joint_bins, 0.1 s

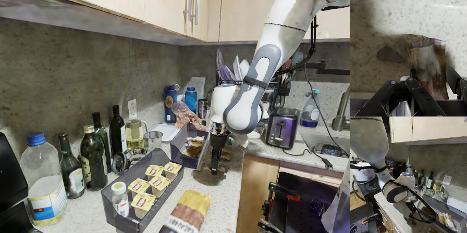R joints -20 12 10 -153 -10 167 -17, 419 -62 50, 4 -1 -100, -26 97 -2, 46. Camera 200 578 487, 52 -80 -31, -84 -55 1

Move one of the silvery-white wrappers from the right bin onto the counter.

128 130 127 128 129 128 127 18
